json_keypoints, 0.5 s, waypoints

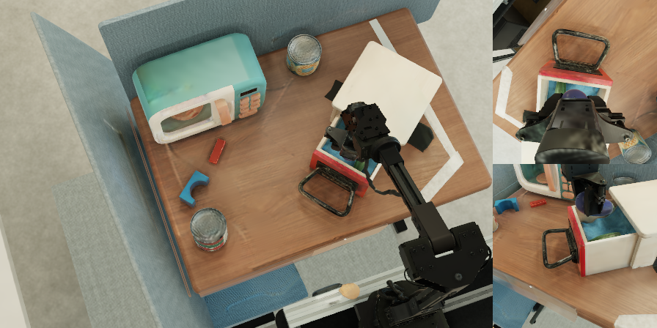R 286 0 120, -2 0 -100, 64 77 -1, 34. Camera -16 285 1266, 28 -9 -96, -30 -95 0
{"arm": {"points": [288.9, -0.2, 240.2, 269.0, -20.6, 120.5, 303.6, 20.7, 119.9]}}

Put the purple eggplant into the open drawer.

{"arm": {"points": [290.5, -3.4, 232.6, 283.4, -10.8, 112.6, 296.3, 4.5, 112.5]}}
